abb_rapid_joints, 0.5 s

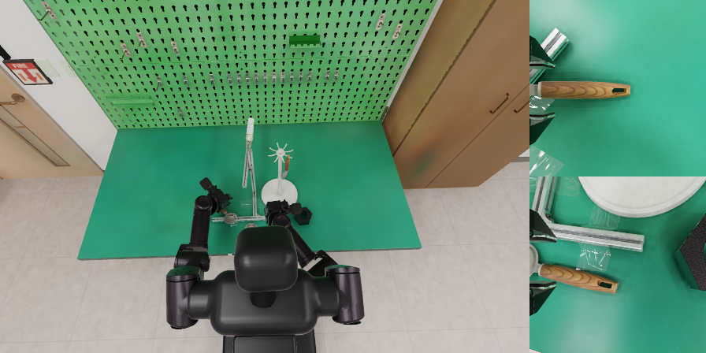R joints -16 -1 36 -81 -106 -25 -85, 433 -27 93, 11 12 -99, -98 -16 -13, 40. L joints -27 10 -5 -63 83 46 74, 520 227 80, 17 8 -98, 66 -75 5, 43. Camera -105 -17 1430, 52 1 -86, -2 -100 -2
T_ROB_R: MoveAbsJ [-15.8,-0.7,35.9,-81.2,-105.9,-25.2,-84.7], vmax, fine, tool0;
T_ROB_R: g_MoveTo 40.3;
T_ROB_L: MoveAbsJ [-26.6,9.6,-5.3,-63.4,83.2,46.4,74.4], vmax, fine, tool0;
T_ROB_L: g_MoveTo 42.7;

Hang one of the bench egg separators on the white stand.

T_ROB_R: MoveAbsJ [-24.7,-0.8,45.4,-71.2,-122.3,-41.4,-82.7], vmax, fine, tool0;
T_ROB_L: MoveAbsJ [-27.2,12.0,-10.0,-63.2,87.8,43.4,74.7], vmax, fine, tool0;
T_ROB_L: g_MoveTo 41.5;
